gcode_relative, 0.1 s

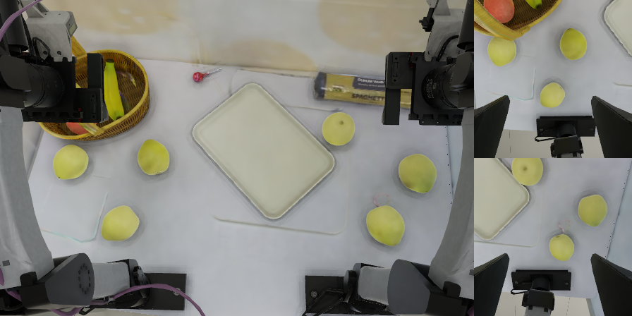R 271 -272 310, 43 1 -90, -1 -100 -1, 87. L 278 273 312, 45 -2 -89, -2 -100 1, 87. Camera -2 -22 885, 33 5 -94, 2 -100 -5

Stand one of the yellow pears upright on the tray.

T1 G91 G1 X-0.2 Y-4.7 Z-9.6 A0.1 B-1.9 C0.1 S87.0
